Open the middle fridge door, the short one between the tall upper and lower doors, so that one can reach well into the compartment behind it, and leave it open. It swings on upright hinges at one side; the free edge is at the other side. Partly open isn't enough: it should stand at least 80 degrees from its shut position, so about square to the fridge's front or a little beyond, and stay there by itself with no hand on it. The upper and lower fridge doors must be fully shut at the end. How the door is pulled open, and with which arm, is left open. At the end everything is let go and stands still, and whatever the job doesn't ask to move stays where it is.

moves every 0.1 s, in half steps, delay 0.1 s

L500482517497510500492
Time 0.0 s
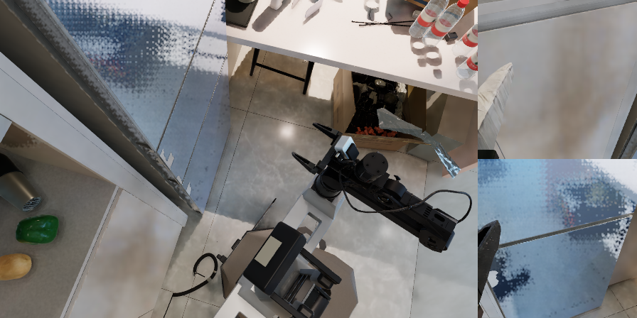C572 R544697328419503558559501581101 L451698199424504564564500576101

L501464534496518498492
L498444561494530495487
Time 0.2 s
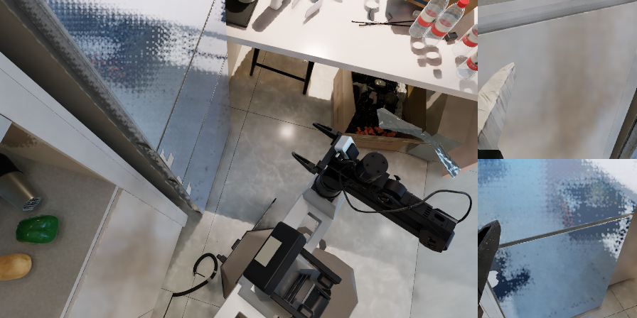C572 R544697328419503558559501581101 L451696201426505567567501574096

L492432576492534496491
L484434589492536496487
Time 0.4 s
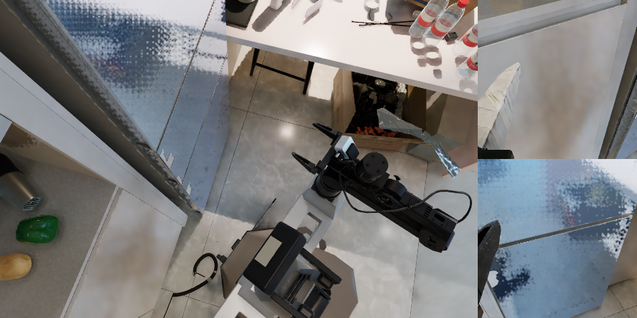C572 R544697328419503558559501581101 L451690208436507576576502565088

L476438595492532496491
L485456594494530495487
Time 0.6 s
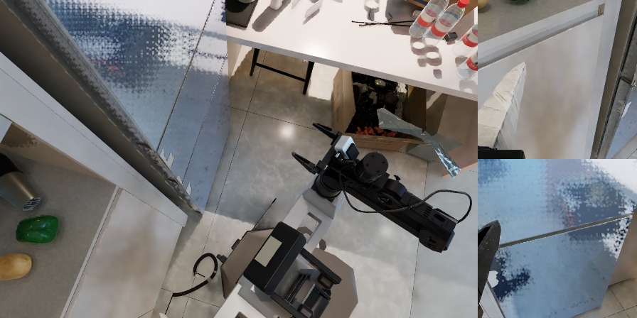C572 R544697328419503558559501581101 L450685214442509581581503558082

L497468590495532496491
L488476574496522498495
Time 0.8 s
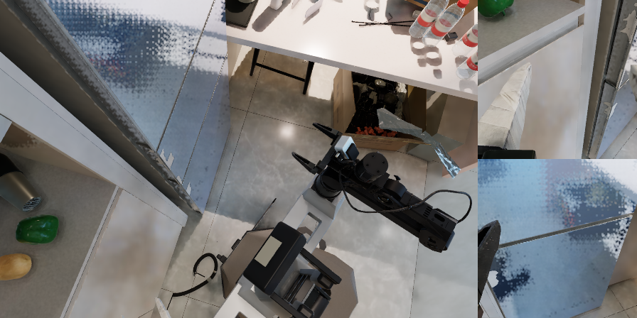C572 R544697328419503558559501581101 L448680226454512588588503546072

L488482547499512498500
L490488550496514498492
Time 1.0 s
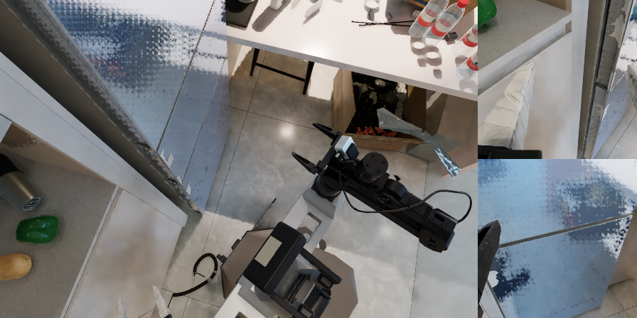C572 R544697328419503558559501581101 L447678231458513590591503542069

L489488563497518500492
L485488576496518498495
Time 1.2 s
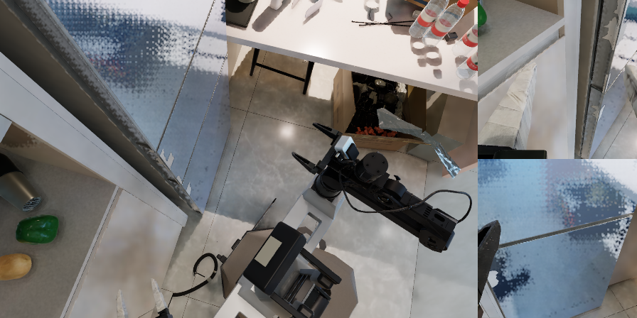C572 R544697328419503558559501581101 L446677235462514592593503538066

L490496550498512497500
L494496552499512498491
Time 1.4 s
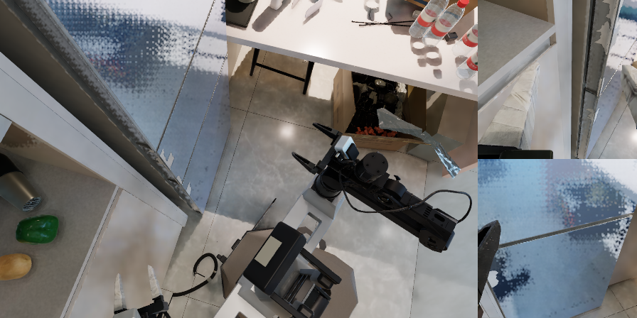C572 R544697328419503558559501581101 L444676243469516594595503531062

L492498563500516500492
L491502579497518500500
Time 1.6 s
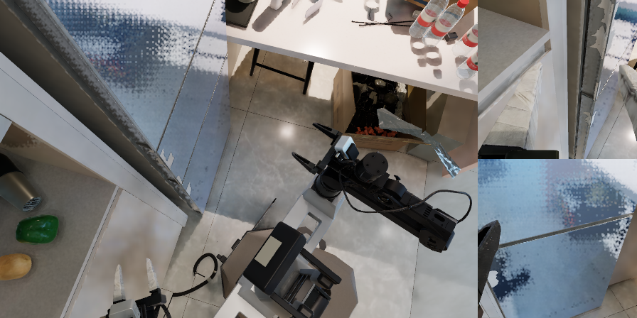C572 R544697328419503558559501581101 L444675248473516595596503527056

L492504553496512498500
L495504554499512498491
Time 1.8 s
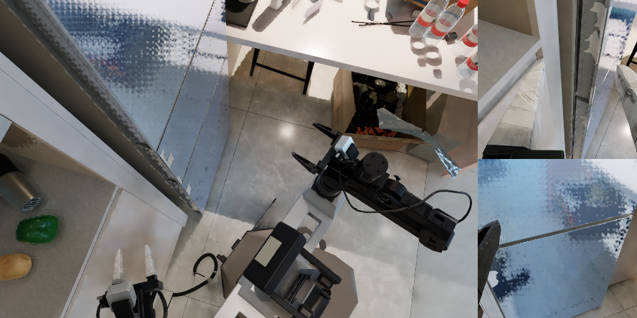C572 R544697328419503558559501581101 L443676254477517596597503522054

L495506564500514500491
L495516576499516498495
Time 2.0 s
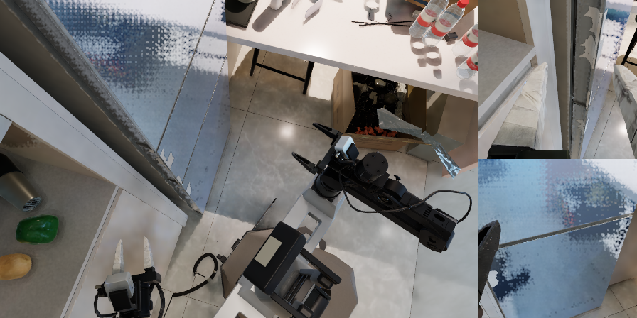C572 R544697328419503558559501581101 L442675258481517597598503519050

L497512552498512497500
L500512553499512498500
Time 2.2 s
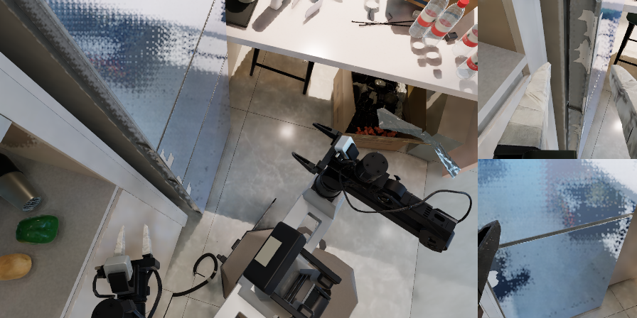C572 R544697328419503558559501581101 L442678266488519597599502512046

L501514562500514500500
L501526574497516500500
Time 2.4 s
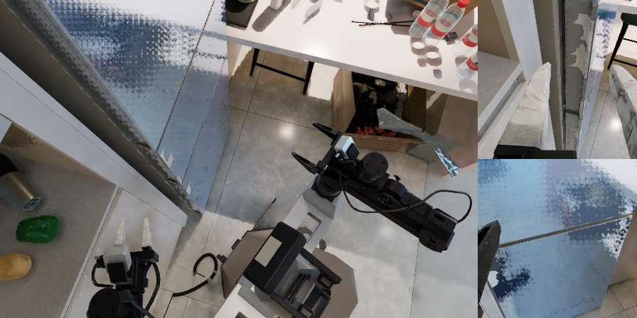C572 R544697328419503558559501581101 L441678271492518598600502508046

L500522550497510500500
L503518550499510498500
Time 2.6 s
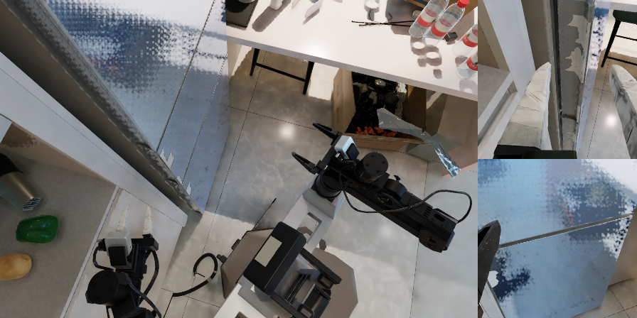C572 R544697328419503558559501581101 L441681278496520598600502503046

L504520559502514499500
L505530571499516498500
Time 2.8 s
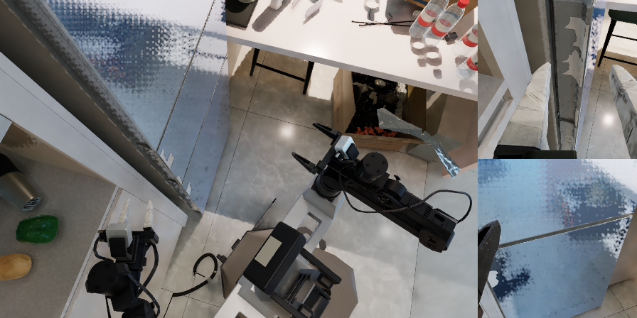C572 R544697328419503558559501581101 L441682282500519598600502500046

L503528550497510500500
L509526548499510498500
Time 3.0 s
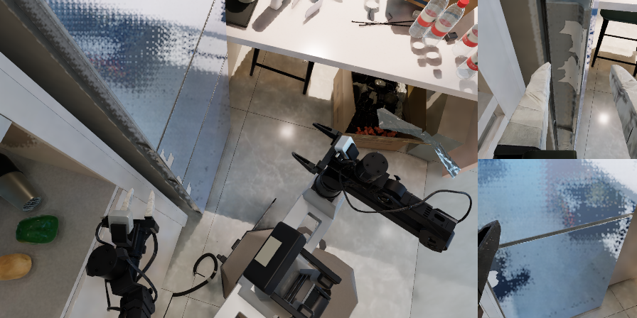C572 R544697328419503558559501581101 L441686288505520598600501495046

L512530556500514500500
L512538563499514498500
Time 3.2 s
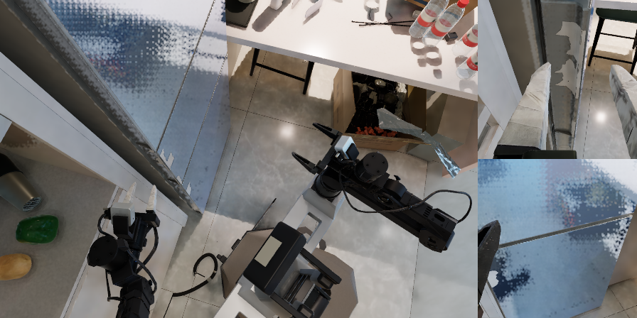C572 R544697328419503558559501581101 L442687293508520598600501491046

L508532547499510498500
L509524536499508498500
